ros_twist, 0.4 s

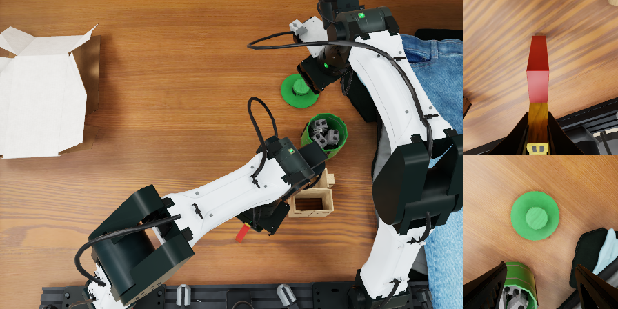R 453 -175 145, 26 0 -96, 56 -82 15, 61. L 154 -23 79, -21 14 -97, -58 -82 1, 13. Camera 29 35 866, 32 -3 -95, -1 -100 2

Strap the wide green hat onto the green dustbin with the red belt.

right_twist: {linear: {x: 0.046, y: 0.017, z: -0.114}, angular: {x: 0.21, y: -0.03, z: -0.74}}
right_gripper: {position: 0.062}
left_twist: {linear: {x: 0.000, y: -0.001, z: 0.003}, angular: {x: -0.02, y: -0.01, z: 0.00}}
left_gripper: {position: 0.007}
